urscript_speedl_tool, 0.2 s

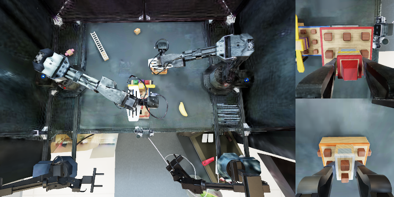R 80 976 390, -3 96 26, -100 -3 -1, 31. L -37 802 114, 26 97 1, 1 0 -100, 30. Camera 1035, 1 98 19, 100 -1 0

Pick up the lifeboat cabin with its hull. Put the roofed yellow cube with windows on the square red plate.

speedl(in_tool([0.000, 0.000, 0.000, 0.00, 0.00, 0.00]), a=5) # right
rq_move(178) # right
speedl(in_tool([-0.006, -0.003, 0.011, 0.00, 0.00, 0.00]), a=5) # left
rq_move(180) # left
